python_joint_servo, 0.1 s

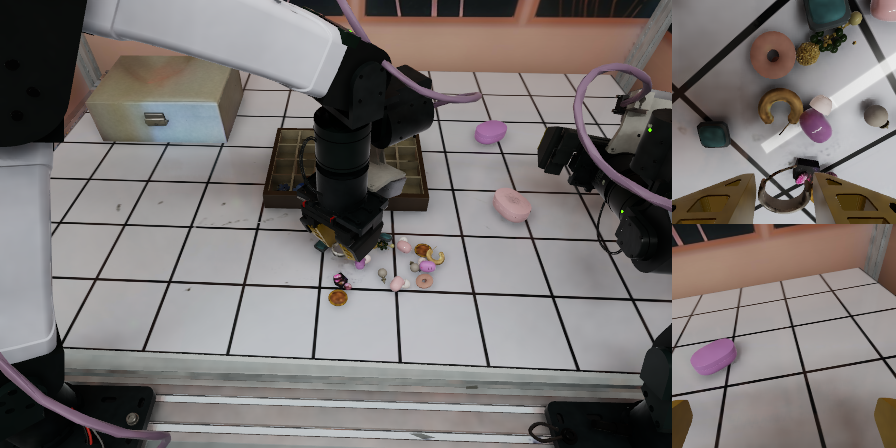R joints -5 90 12 65 2 7, 362 -337 101, 97 -11 -22, -13 -98 -11, 93. L joints -54 113 82 -59 0 -17, 215 11 45, 0 0 -100, -60 -80 0, 24. Camera -151 4 468, 69 3 -72, 3 -100 -1
right.servo_j([-0.082, 1.563, 0.208, 1.134, 0.036, 0.128])
right.gripper.move(0.093)
left.servo_j([-0.948, 1.974, 1.433, -1.028, 0.003, -0.292])
left.gripper.move(0.024)

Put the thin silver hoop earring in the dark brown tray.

left.servo_j([-0.939, 1.931, 1.457, -1.090, 0.003, -0.279])
left.gripper.move(0.022)
